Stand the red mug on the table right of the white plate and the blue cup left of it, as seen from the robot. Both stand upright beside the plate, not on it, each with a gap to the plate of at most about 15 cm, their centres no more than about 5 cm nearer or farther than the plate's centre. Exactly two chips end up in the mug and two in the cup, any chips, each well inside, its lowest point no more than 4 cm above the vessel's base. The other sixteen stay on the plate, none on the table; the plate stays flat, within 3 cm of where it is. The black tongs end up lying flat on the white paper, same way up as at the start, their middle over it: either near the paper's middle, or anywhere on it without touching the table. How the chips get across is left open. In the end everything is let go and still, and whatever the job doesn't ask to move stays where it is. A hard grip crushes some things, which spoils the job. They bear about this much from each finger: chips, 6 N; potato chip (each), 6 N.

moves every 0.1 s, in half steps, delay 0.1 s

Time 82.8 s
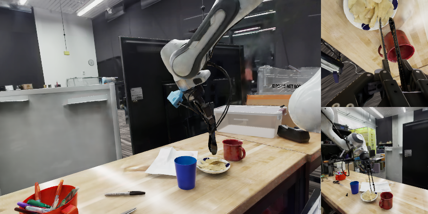C507 R548546439545588514488490599025e585440341

R459500536484456528500
R457502537484456528500
R451506539484456528500
R446510542482456529500
R444514543482456529500
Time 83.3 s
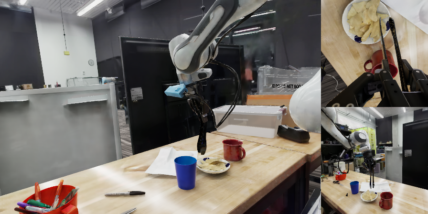C507 R540546445525596512462498592025e587440344

R455514537486468523500
R458516534490472520500
R462514531491476518500
R461512529493476517500
R465510528495480516500
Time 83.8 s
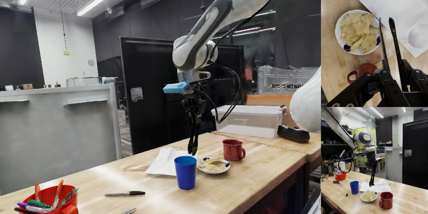C507 R534548449512599506446502584025e587441351

R472508524498484513500
R476506522497488511500
R477506520497488511500
R476506522497488511500
R476506522497488511500
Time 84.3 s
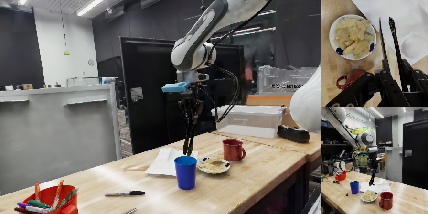C507 R531549452507600503439502579025e587441355

R481504519499490509500
R486504515501494508500
R489502512502498506500
R492500509
R492500509
